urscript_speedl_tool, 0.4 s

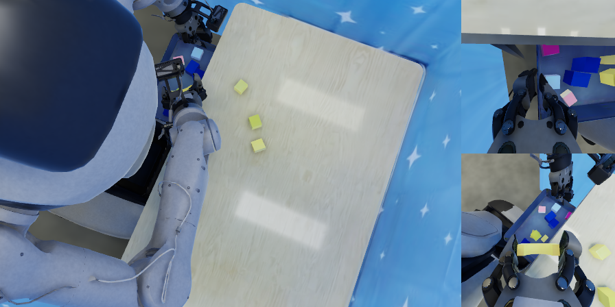R -131 1037 350, -23 64 73, 96 1 29, 84. L -82 1166 523, 44 84 -31, -39 -14 -91, 2. Camera 1103, 0 99 16, 100 0 0

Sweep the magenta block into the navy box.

speedl(in_tool([-0.015, 0.062, -0.110, -0.05, 0.00, 0.03]), a=5) # right
rq_move(161) # right
speedl(in_tool([0.002, -0.013, -0.001, 0.00, 0.00, 0.00]), a=5) # left
rq_move(255) # left
